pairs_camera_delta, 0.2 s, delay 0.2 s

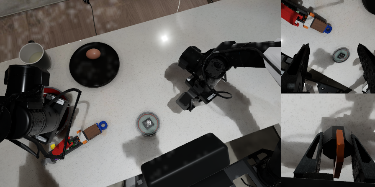R 200 6 694, 2 36 93, -63 -72 29, 36. L -206 64 502, -1 10 100, 38 -92 9, 66. Camera 718, 0 -32 -95

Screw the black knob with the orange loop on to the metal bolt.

R: position x=-38 y=+20 z=-9 rotation rx=-0.3 ry=-6.3 rz=-16.8 grip=-36 | L: position x=+0 y=+0 z=+0 grip=+1
